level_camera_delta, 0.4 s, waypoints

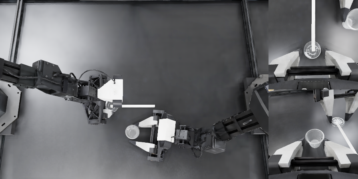R -3 773 82, -93 35 13, 14 1 99, 42. L -90 775 181, 42 91 1, 2 0 -100, 52. Camera 789, -1 96 29, 100 1 0

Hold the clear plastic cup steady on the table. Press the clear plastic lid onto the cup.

R500504505501501499491 L504498499500500498492
